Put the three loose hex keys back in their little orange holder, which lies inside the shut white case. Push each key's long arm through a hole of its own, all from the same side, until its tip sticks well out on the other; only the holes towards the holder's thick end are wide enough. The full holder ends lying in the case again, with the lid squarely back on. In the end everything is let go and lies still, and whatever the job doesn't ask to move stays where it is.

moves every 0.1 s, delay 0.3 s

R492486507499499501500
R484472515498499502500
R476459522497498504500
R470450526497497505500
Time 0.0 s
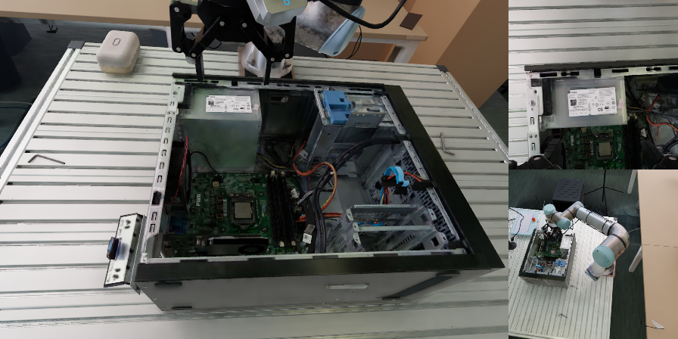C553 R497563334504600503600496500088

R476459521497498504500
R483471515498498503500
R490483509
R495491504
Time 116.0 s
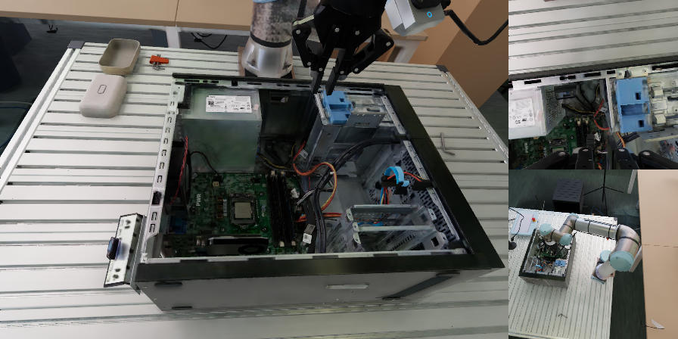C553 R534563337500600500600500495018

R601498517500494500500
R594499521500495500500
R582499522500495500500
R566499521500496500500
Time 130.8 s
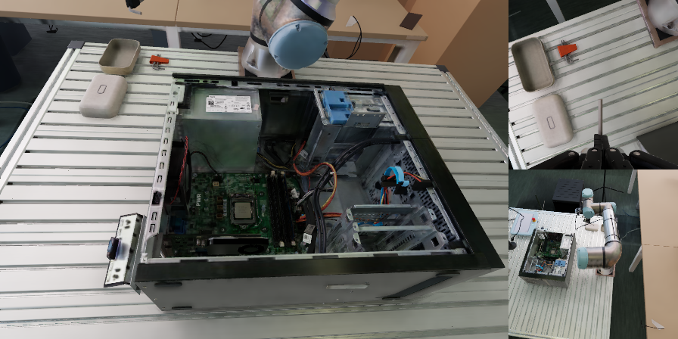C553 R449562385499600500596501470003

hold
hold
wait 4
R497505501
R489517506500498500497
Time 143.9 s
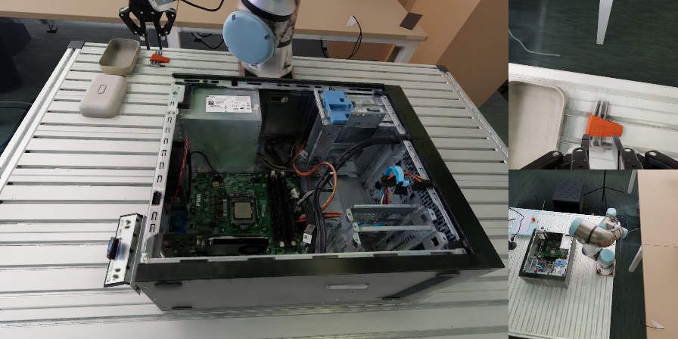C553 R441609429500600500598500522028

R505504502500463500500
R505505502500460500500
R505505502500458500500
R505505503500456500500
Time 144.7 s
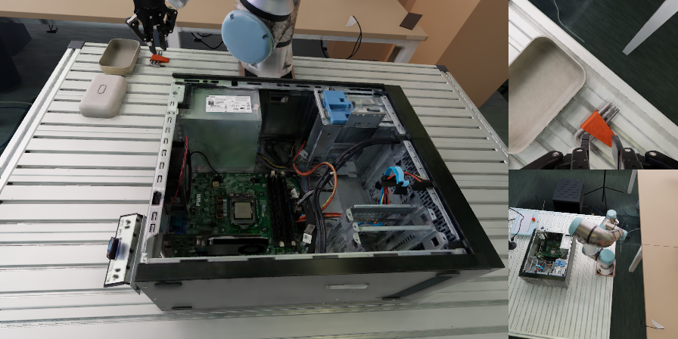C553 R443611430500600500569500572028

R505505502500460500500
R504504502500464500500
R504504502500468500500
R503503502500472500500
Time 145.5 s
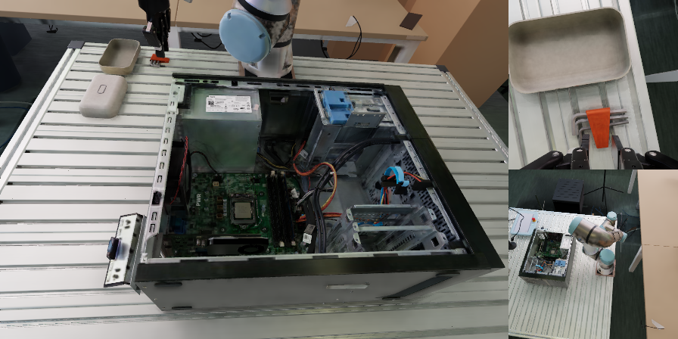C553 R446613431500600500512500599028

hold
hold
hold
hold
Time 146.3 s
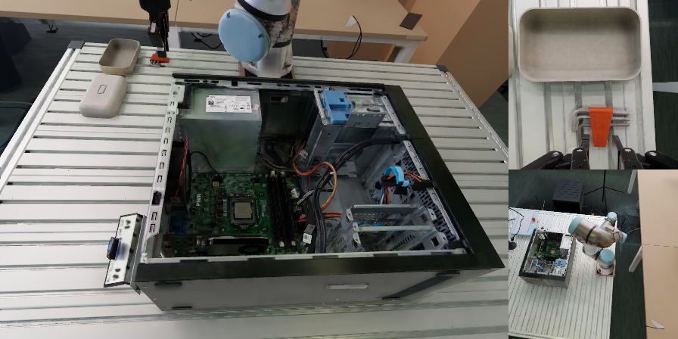C553 R446614431500600500500500600028

R500513500
R500511500
R500507500
R500505500
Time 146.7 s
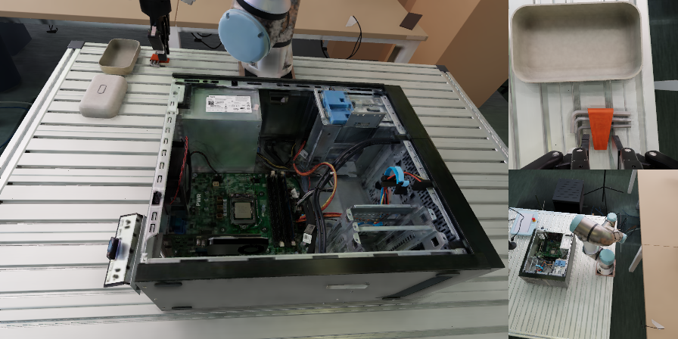C553 R446616431500600500502500600028

R500503500
R500502500
R500501500500501500477
R500501500500501500477
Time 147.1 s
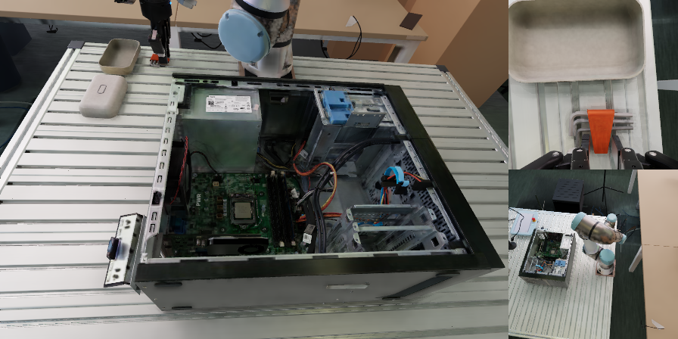C553 R446618431500600500503500600028

R500501500500501500477
hold
R500500500500500500484
R500500500500500500484
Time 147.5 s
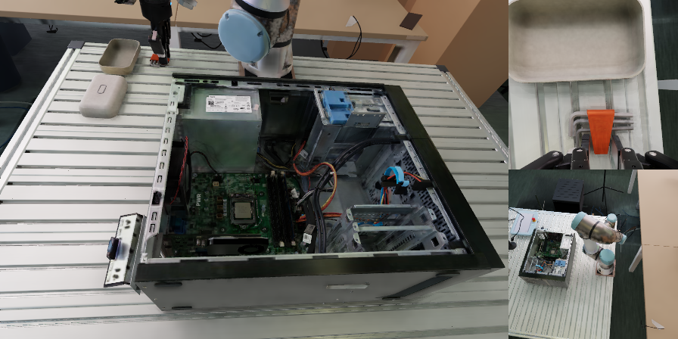C553 R446619431500600500503500600024

R500500500500500500484
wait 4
R501486500
R501472500
R500458500
R499449501
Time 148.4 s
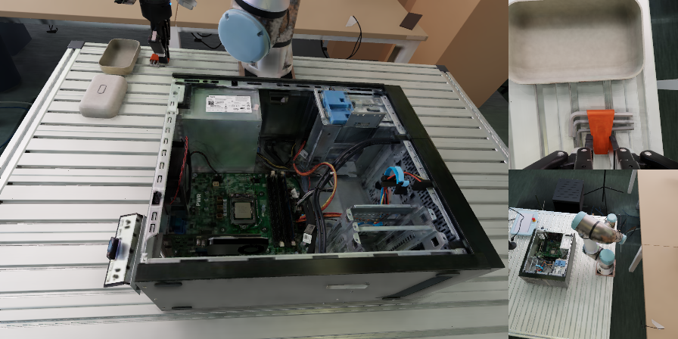C553 R446619431500600500504500600020

R499458500
R499470500
R500482500
R500490500
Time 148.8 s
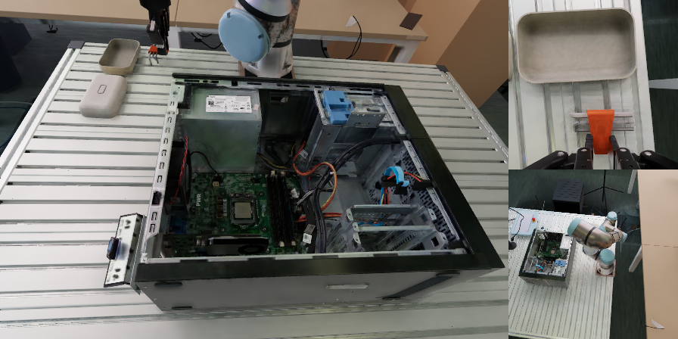C553 R446611431500600500504500600020

R499494500
R499496500
R499498500
hold
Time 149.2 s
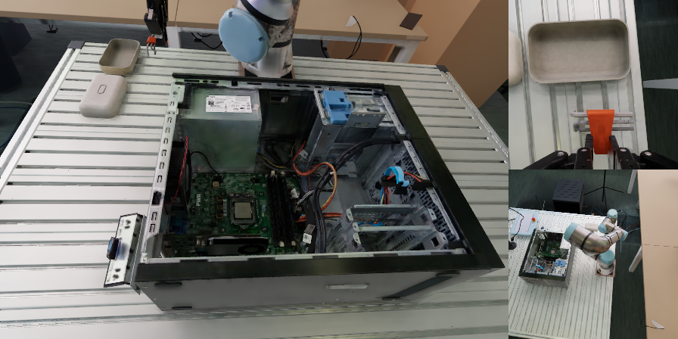C553 R446605431500600500504500600020

hold
hold
hold
R497500500500497500490
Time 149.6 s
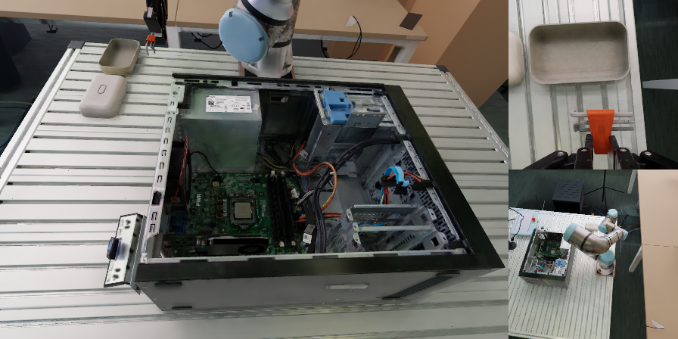C553 R446605431500600500504500600020

R488499500500490500490
R476497499500480500490
R462496497500469500490
R451497495500460500490
R443499492500454500490
R441502490500453500490
R445504489500457500490
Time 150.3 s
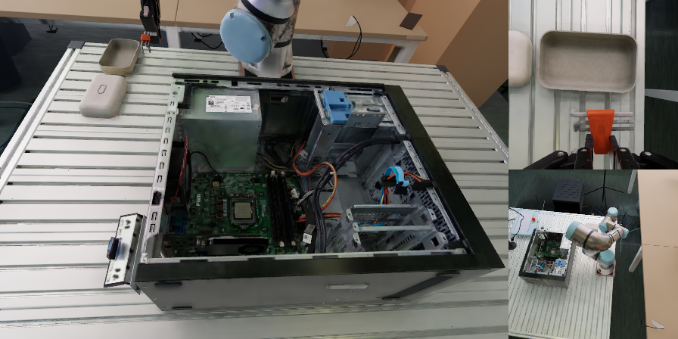C553 R441604431500600500489500599020

R456505490500466500490
R470504493500477500490
R482503496500486500490
R491502498500493500490
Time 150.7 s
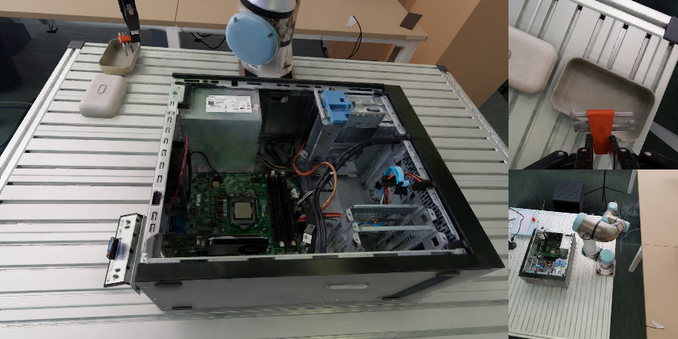C553 R428604429500600500453500588020

R496501499500497499490
hold
hold
hold
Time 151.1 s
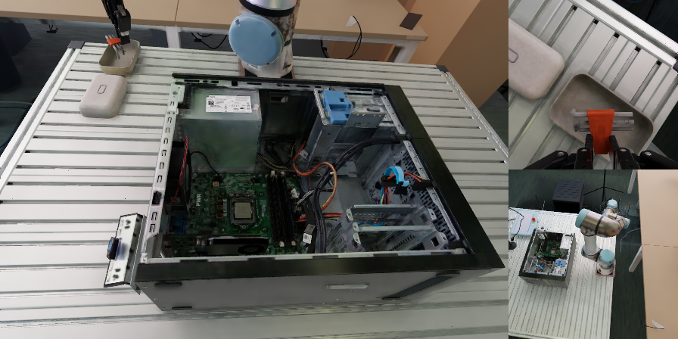C553 R422605428500600500440500580020

hold
hold
hold
hold
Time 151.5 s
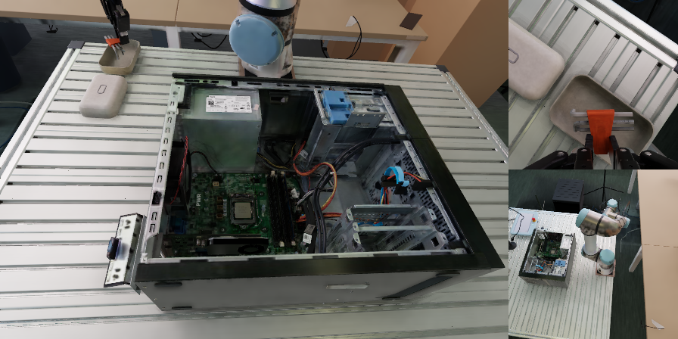C553 R422605428500600500440500580020

R500506500
R500512500
R500518500
R501522500
R501523500
R501520500
R501517500
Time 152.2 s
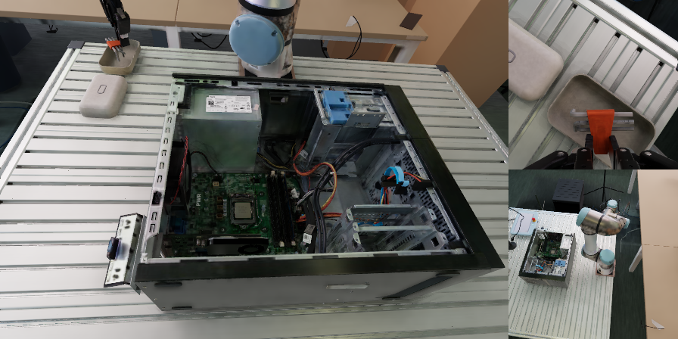C553 R422607428500600500440500580020

R501512499500502500490
R500509499500504500490
R499507499500511500490
R498505498500518500490
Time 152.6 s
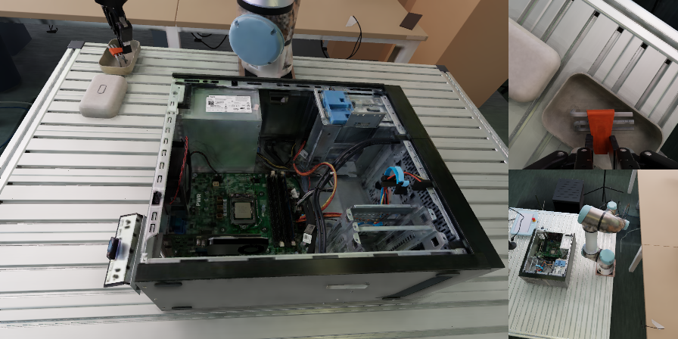C553 R422612428500600500440500580020

R498505497500524500490
R497504496500528501490
R496504496500530501490
R495504496500531501490
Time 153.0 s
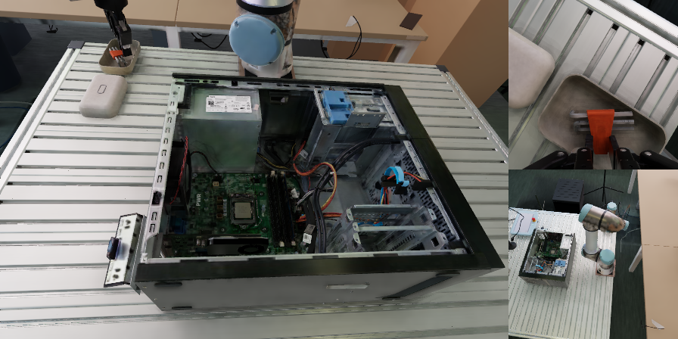C553 R421613428501600500447500585020

R495504496500531500490
R495504496500531500490
R495503496500531500490
R495503496500530500490
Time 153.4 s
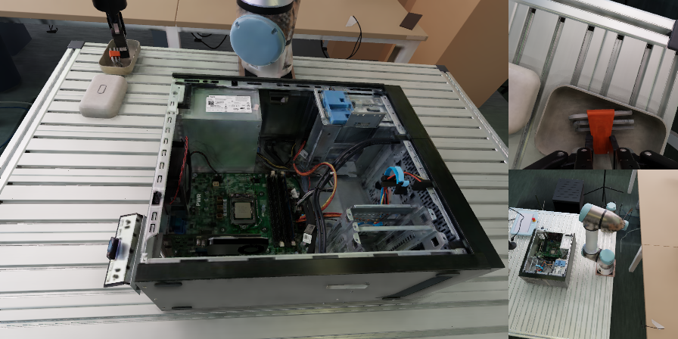C553 R421614427500600500469500595020

R498506497500520500490
R501509499500510500490
R502508500
R504508500500498500490
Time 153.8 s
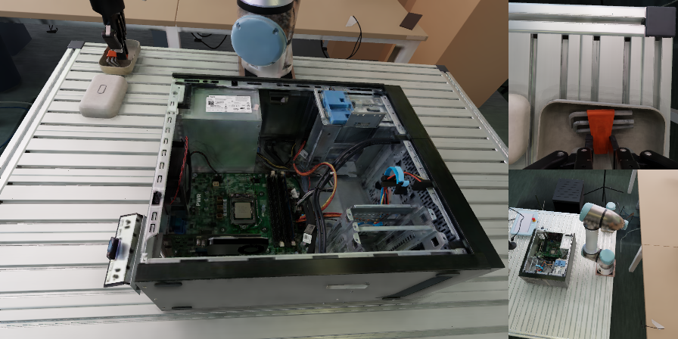C553 R419615426500600500494500600020

R505506500
R504504501
R502503501500499500514
R502502500500499500506
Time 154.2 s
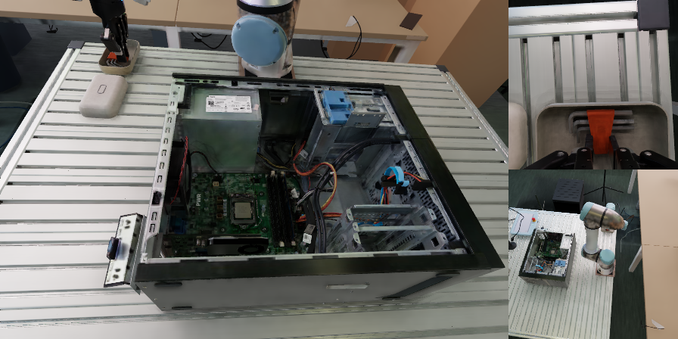C553 R420617425500600500500500600020

R501501500500500500506
R501501500500500500506
R501501500500500500506
hold
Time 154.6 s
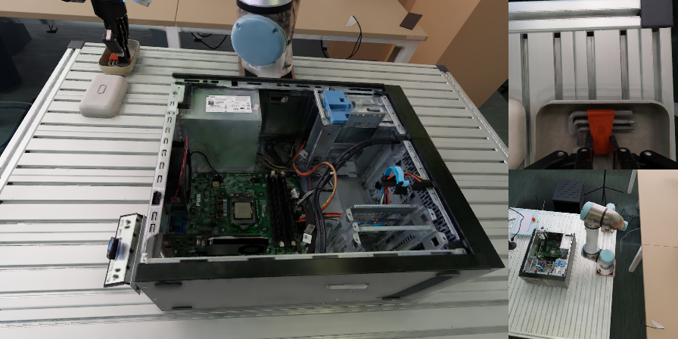C553 R420618425500600500498500600020

hold
hold
hold
hold
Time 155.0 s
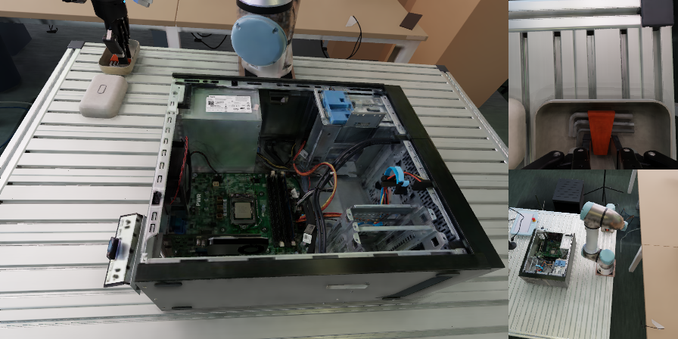C553 R420618425500600500498500600026

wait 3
R499491500
R499482500
R499471500500500500540
R499462500500500501540
R499468500500500501540
R499477500500500501540
R499486500500500500540
R499492500500500500537
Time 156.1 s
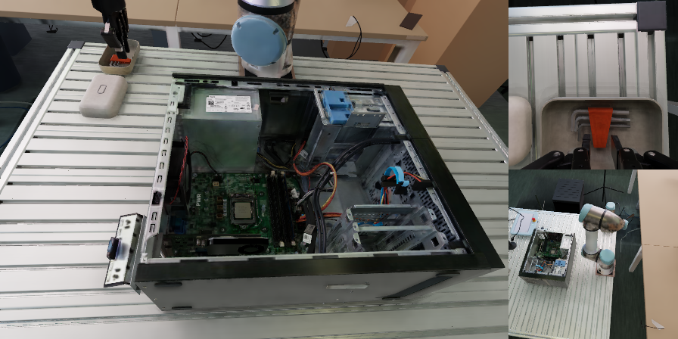C553 R421612425501600500498500600030

R499496500500500500523
R499497500500500500522
R499498500500500500517
R499499500500500500506
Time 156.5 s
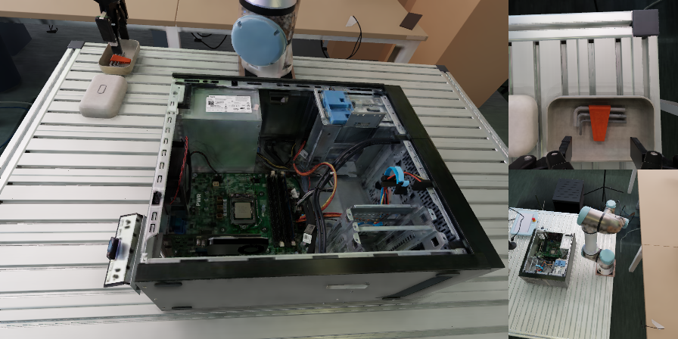C553 R421608425500600500498500600068

hold
hold
hold
hold
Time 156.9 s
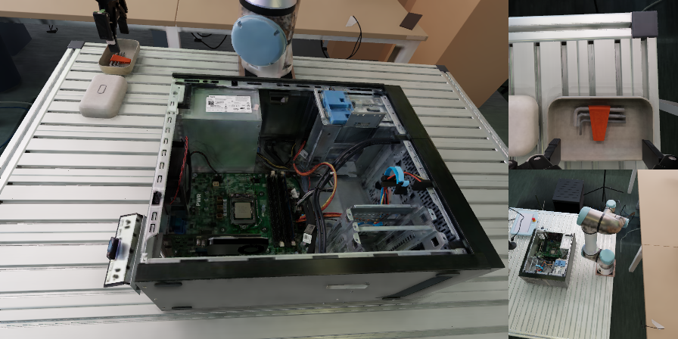C553 R420608425500600500498500600087

hold
R500501498500502500500
R499501496500505500500
R499501493500509500500
R498501490500512500500
R497501487500516500500
R496501484500519500500
R496501482500522500500
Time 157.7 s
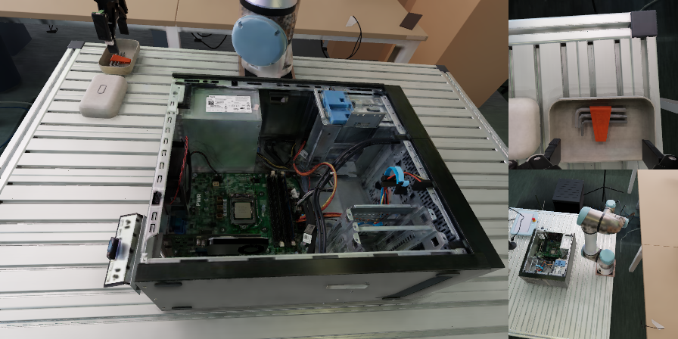C553 R420608425500600500502500600087

R496501479500525500500
R496501477500528500500
R496502475500530500500
R496502473500532500500
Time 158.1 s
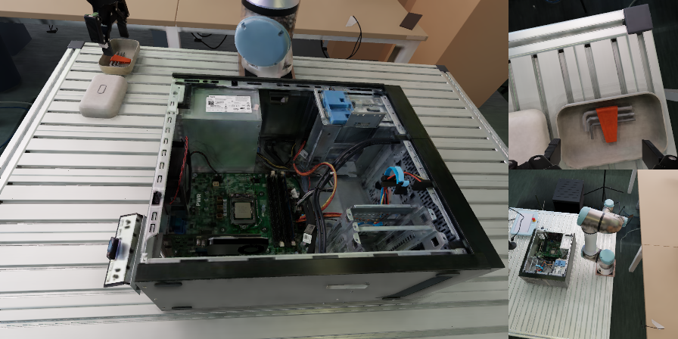C553 R419608421500600500517500599087

R496502471500534500500
R496502470500535500500
R496502469500536500500
R497503468500537500500
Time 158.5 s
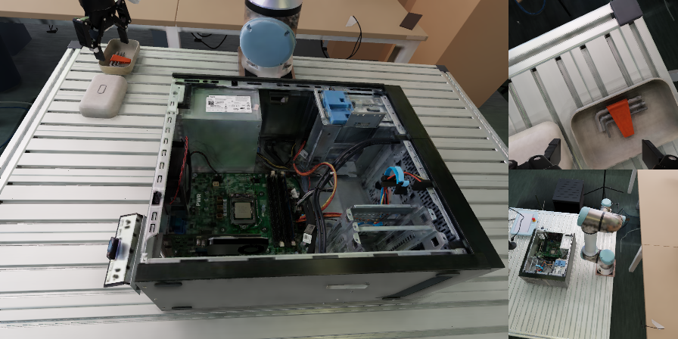C553 R418608415500600500540500591087

R498503468500537500500
R498503468500537500500
R499503468500536500500
R500503468500535500500
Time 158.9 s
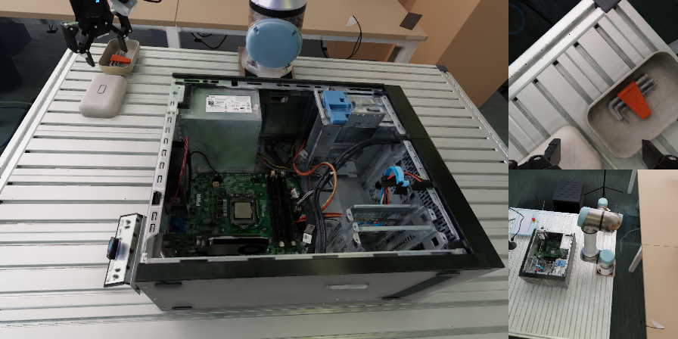C553 R418609408500600500566500575087

R500503469500534500500
R501503470500533500500
R501503472500532500500
R502502473500530500500
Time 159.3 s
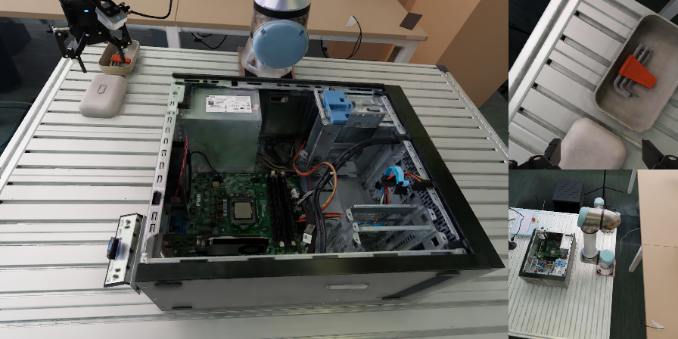C553 R417610400500600500585500552087

R502502475500527500500
R502502478500524500500
R502502481500521500500
R502502484500518500500
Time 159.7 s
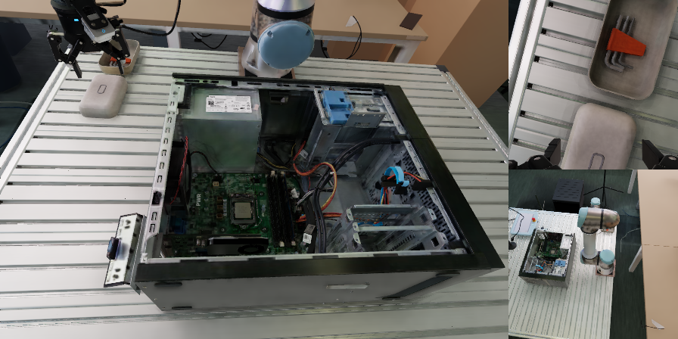C553 R418610393500600500596500528087

R501501487500514500500
R501501490500510500500
R501501494500506500500
R500501496500504500500
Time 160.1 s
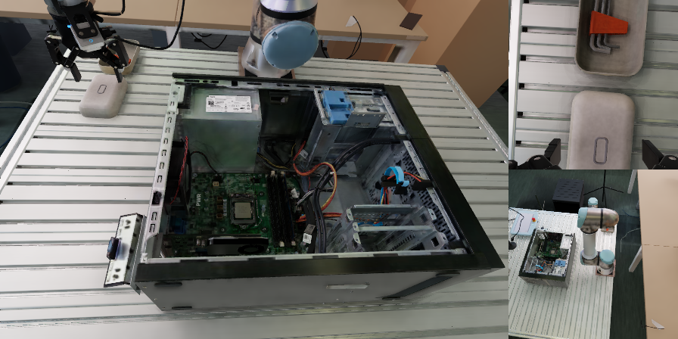C553 R418611388500600500600500509087

R500500498
hold
hold
hold
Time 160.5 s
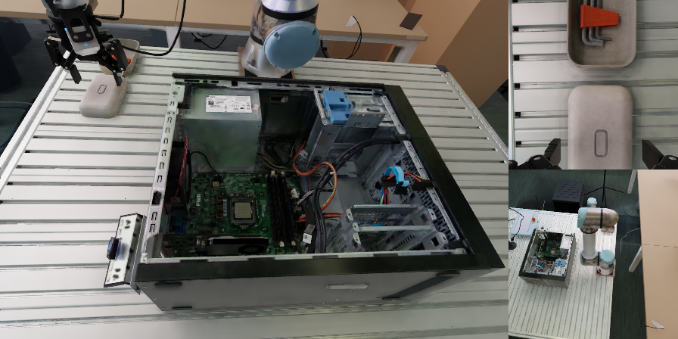C553 R418611386500600500600500503087

hold
hold
R501506500
R501512501
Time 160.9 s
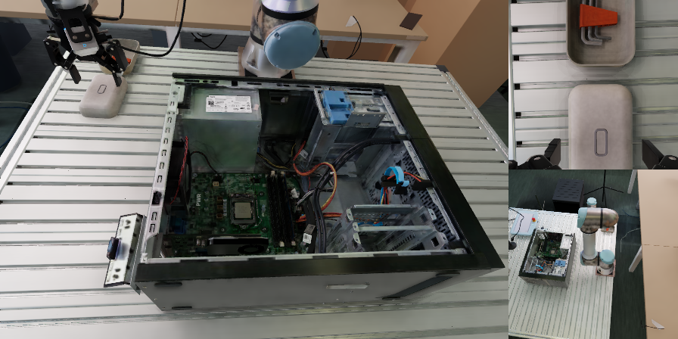C553 R418611386500600500600500502087

R501515501
R501520501
R501521501
R501522500
R501519500
R501515500
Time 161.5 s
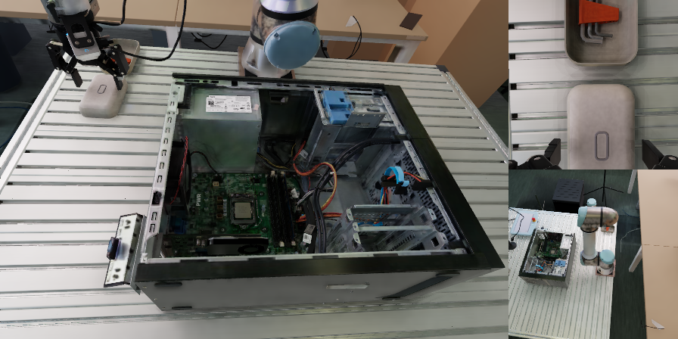C553 R418614386500600500600500502087

R501512500
R501508501
R501506501
R501504501
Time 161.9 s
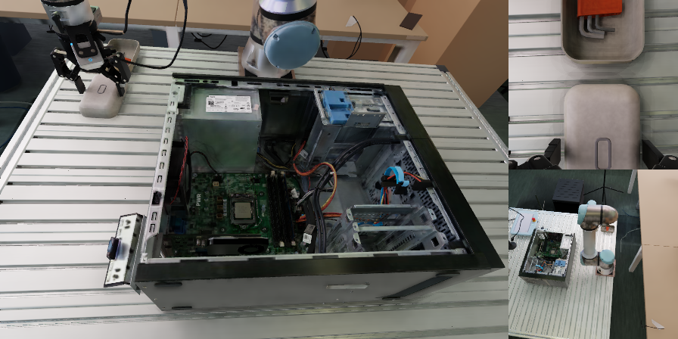C553 R418618386500600500600500502087

R501503501
R501502500500499500482
R501501500500499500482
R501501500500499500482
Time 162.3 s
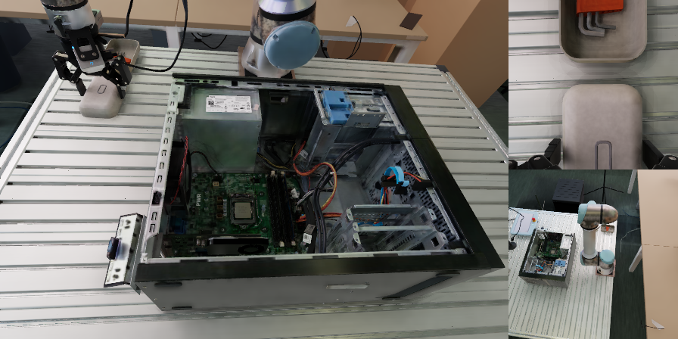C553 R418620386500600500600500502087

hold
R501500500500500500489
R501500500500500500489
R501500500500500500489
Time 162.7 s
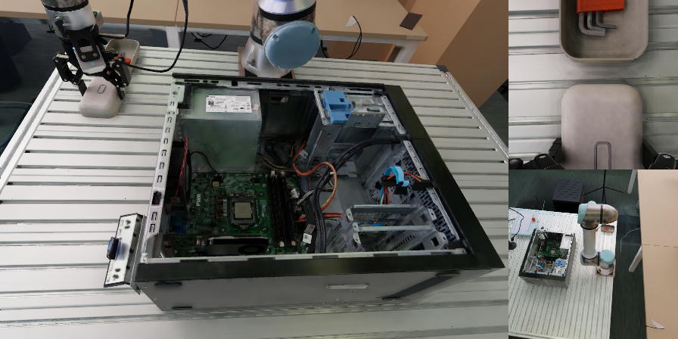C553 R418620386500600500600500503081

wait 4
R501479500
R501458500
R500458500
R498465500
R498478500
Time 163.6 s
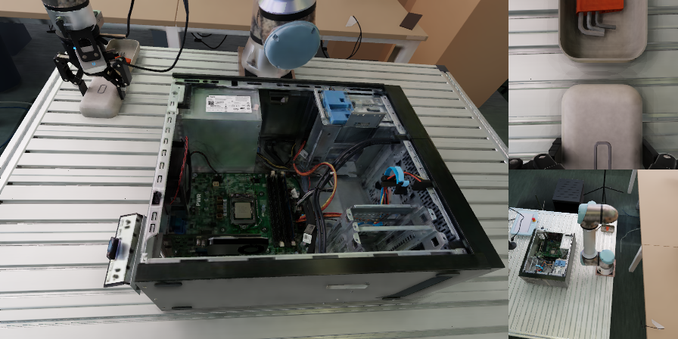C553 R419619386500600500600500503082

R498487500
R498493500
R498495500
R498497500
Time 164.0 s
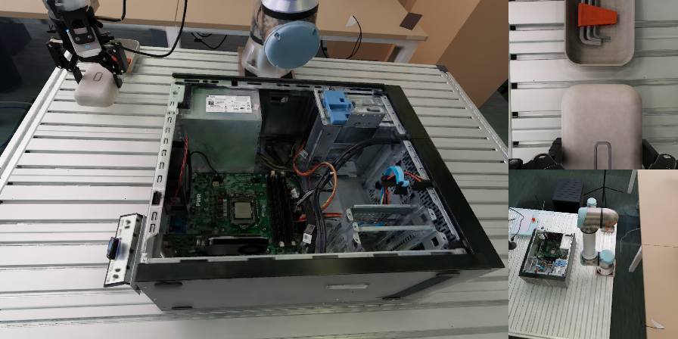C553 R419611386500600500600500503082

R498498500
hold
hold
hold
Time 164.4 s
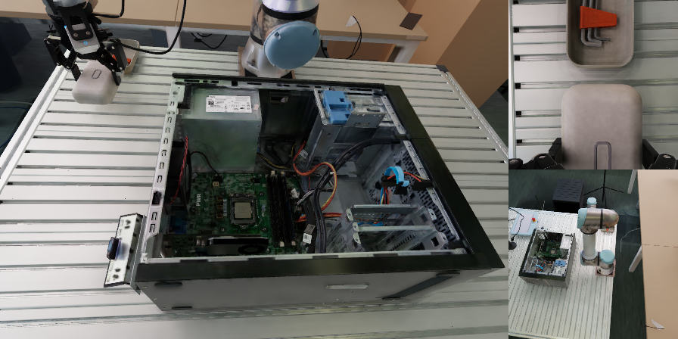C553 R419610386500600500600500503082

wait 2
R498501512
R494501542
R492501580
R495501612
R501501624
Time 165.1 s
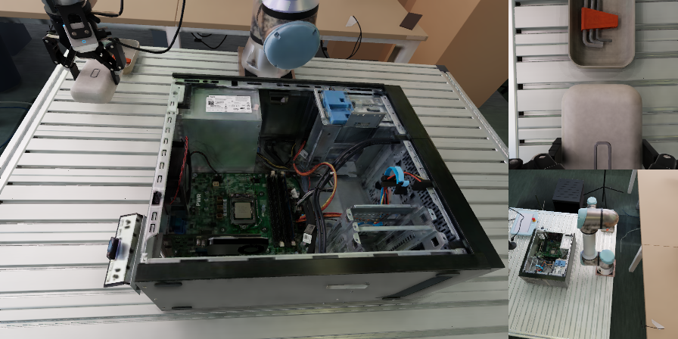C553 R418610387500600500600500503082

R506501609
R508501578
R507501547
R505500524
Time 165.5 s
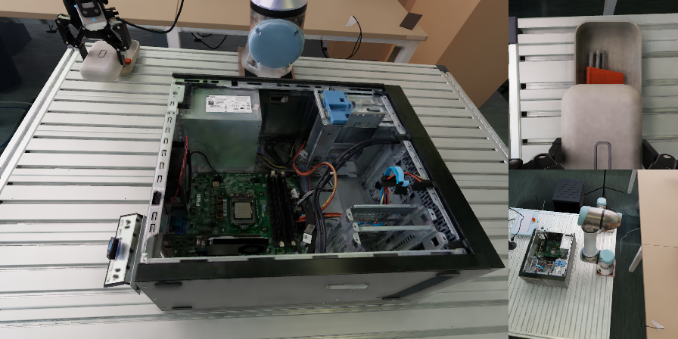C553 R416610410500600500600500503082

R503500511
R502500505
R501500502
hold
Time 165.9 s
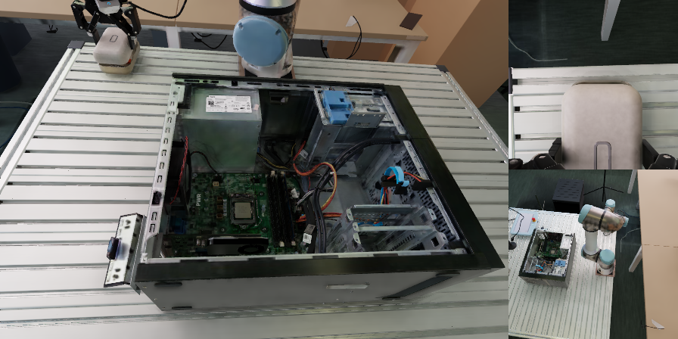C553 R417610425500600500600500503082

hold
hold
hold
R501504499
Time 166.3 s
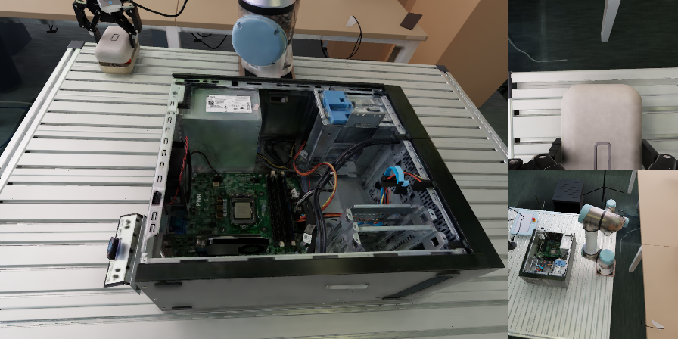C553 R417610426500600500600500503082

R500508499
R500509499
R500509499
R500507500
R500505500
R500504500500500500514
R500502500500500500506
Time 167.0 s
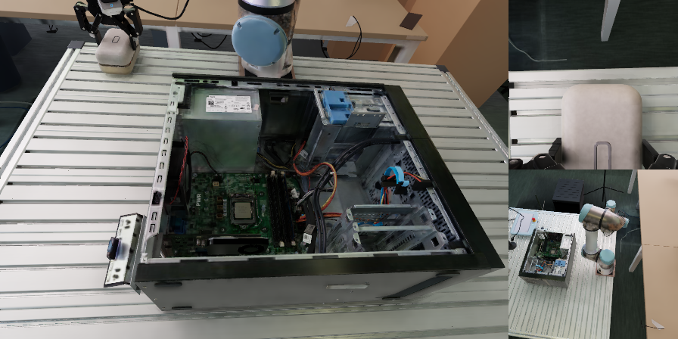C553 R418611426500600500600500503082

R500502500500500500506
R500501500500500500506
R500501500500500500506
hold
